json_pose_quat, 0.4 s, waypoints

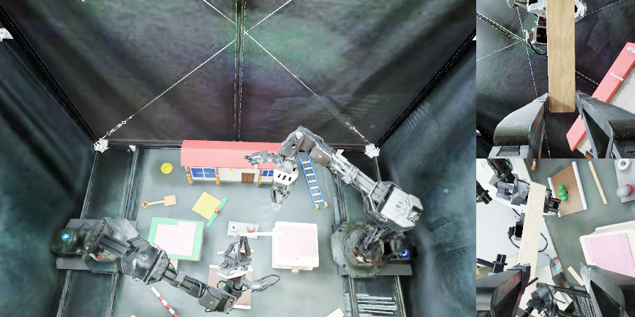R 70 -125 347, -64 21 -74, 67 -33 -67, 50. L -11 -18 264, 85 -22 48, 32 -50 -80, 28. Camera -216 4 1238, 43 -1 -90, 2 -100 2
{"right": {"position": [0.070, -0.125, 0.347], "rotation": [0.280, -0.783, -0.507, 0.227], "gripper": 0.050}, "left": {"position": [-0.011, -0.018, 0.264], "rotation": [0.374, -0.387, 0.332, -0.775], "gripper": 0.028}}

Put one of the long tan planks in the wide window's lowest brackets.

{"right": {"position": [0.069, -0.126, 0.348], "rotation": [0.281, -0.783, -0.507, 0.226]}, "left": {"position": [0.035, -0.053, 0.282], "rotation": [0.493, -0.235, 0.298, -0.783], "gripper": 0.017}}
